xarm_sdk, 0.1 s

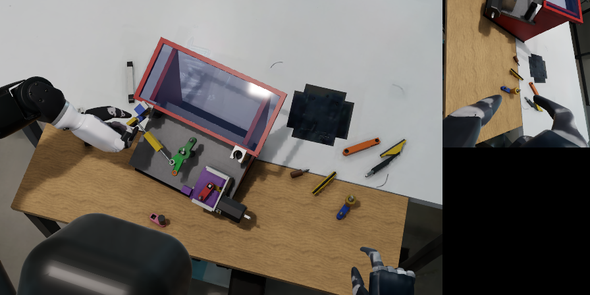R 322 -296 219, 63 49 -60, 71 -4 71, 36, tips 2 87 169, 1 142 182, -12 97 120, -32 101 120, -51 103 119. L 480 212 161, 83 -41 -37, -55 -65 -52, 22, tips -13 111 155, -14 158 161, 5 116 106, 20 117 104, 41 119 105. Camera -16 -147 1315, 39 13 -91, 31 -95 0
right.set_servo_cartesian([321.6, -295.6, 218.6, 130.5, -22.0, 110.1])
right.set_gripper_position(344)
right.move_thumb(1.7, 87.2, 168.8)
right.move_index(1.1, 142.2, 182.1)
right.move_middle(-12.0, 96.7, 120.1)
right.move_ring(-32.1, 100.7, 119.6)
right.move_little(-50.7, 103.5, 118.7)
left.set_servo_cartesian([480.4, 212.4, 160.6, -125.4, -50.5, -87.5])
left.set_gripper_position(212)
left.move_thumb(-13.1, 110.5, 155.3)
left.move_index(-13.5, 158.0, 160.9)
left.move_middle(4.7, 115.9, 106.3)
left.move_ring(20.1, 116.5, 103.6)
left.move_little(41.1, 119.4, 104.5)

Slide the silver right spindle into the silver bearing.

right.set_servo_cartesian([321.5, -295.6, 218.6, 130.4, -22.0, 110.1])
right.set_gripper_position(384)
right.move_thumb(1.5, 88.0, 168.6)
left.set_servo_cartesian([473.3, 215.3, 173.2, -124.8, -50.3, -87.5])
left.set_gripper_position(275)
left.move_thumb(-13.1, 110.7, 155.2)
left.move_index(-13.5, 157.4, 160.8)
